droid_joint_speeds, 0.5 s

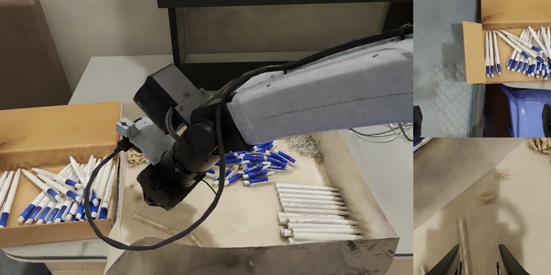R joints 48 120 85 -24 -7 -2, 331 60 51, 26 47 -84, 80 -60 -8, 29. L joints 12 77 98 -83 6 11, 279 375 301, 47 -1 -88, 0 -100 1, 98. Camera -34 -11 492, 74 -3 -67, -7 -100 -3

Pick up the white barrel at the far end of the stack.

[-0.15, 0.24, -0.06, 0.57, -0.44, -0.49, 0.71, 0.00, 0.00, 0.00, 0.00, 0.00, 0.00, 0.00]
